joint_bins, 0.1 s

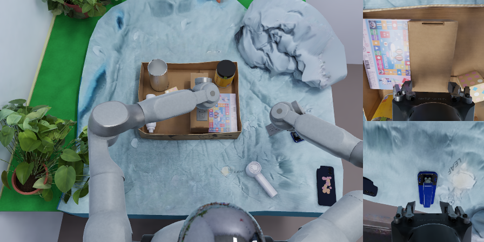R joints 20 38 -86 95 -31 -34 -78, 492 -445 96, 19 -54 -82, 95 32 0, 54. L joints -15 -77 77 -71 33 -17 60, 620 -16 83, 37 -2 -93, 1 100 -1, 72. Camera 4 60 1302, 40 0 -92, 1 -100 0

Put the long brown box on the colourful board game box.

128 128 128 128 128 128 128 134 129 128 128 129 128 128 128 168
